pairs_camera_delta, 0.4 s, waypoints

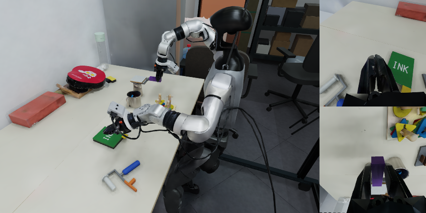R -6 -146 1075, -16 77 61, -32 55 -77, 20. L -197 92 737, -89 36 27, 2 -56 83, 2. Camera 627, 0 -82 -57

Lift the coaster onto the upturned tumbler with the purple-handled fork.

R: position x=-2 y=+3 z=+24 rotation rx=+0.6 ry=+0.2 rz=+0.1 grip=-20 | L: position x=-1 y=+1 z=+1 rotation rx=-0.2 ry=+0.3 rz=+0.1 grip=+1
